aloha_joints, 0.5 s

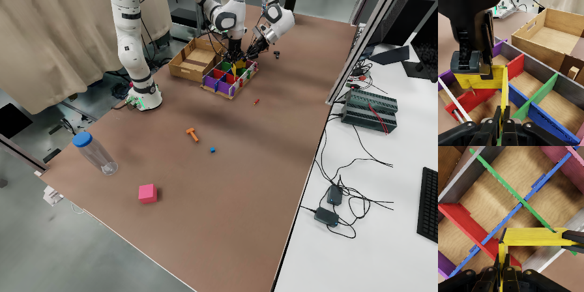R joints 45 15 5 -123 -2 136 -79, 359 -99 133, -2 -2 -100, 75 66 -3, 7. L joints -21 44 -22 -89 -37 113 122, 401 -18 140, -59 -49 -64, -64 77 0, 6. Camera 852 -1152 858, -30 50 -81, 88 48 -2
[-0.372, 0.765, -0.388, -1.548, -0.651, 1.980, 2.130, 0.07, 0.783, 0.261, 0.082, -2.141, -0.040, 2.371, -1.385, 0.08]

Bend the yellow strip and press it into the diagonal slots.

[-0.368, 0.773, -0.388, -1.544, -0.652, 1.976, 2.136, 0.00, 0.782, 0.265, 0.082, -2.145, -0.045, 2.384, -1.395, 0.00]
